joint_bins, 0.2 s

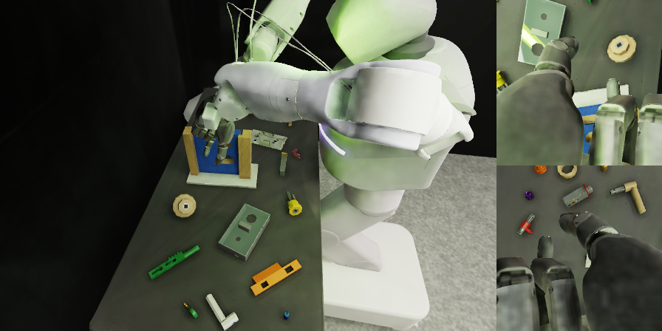R joints 151 -18 -64 111 -91 44 2, 430 -260 281, 7 -87 -49, -85 -31 43, 20, tips -48 -77 197, -46 -103 196, -29 -73 101, -9 -76 96, 11 -84 87. L joints 143 -36 -49 98 -116 23 27, 494 183 295, 30 51 -81, 59 -77 -27, 56, tips -51 64 198, -50 130 198, -23 80 98, -2 81 92, 15 86 84. Camera 364 727 826, 4 -70 -72, -100 -5 0

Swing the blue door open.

128 128 128 128 128 128 128 54 128 128 128 128 128 128 128 128 128 128 128 128 128 128 128 129 136 123 124 139 118 127 155 128 128 128 128 128 128 128 128 128 128 128 128 128 128 128
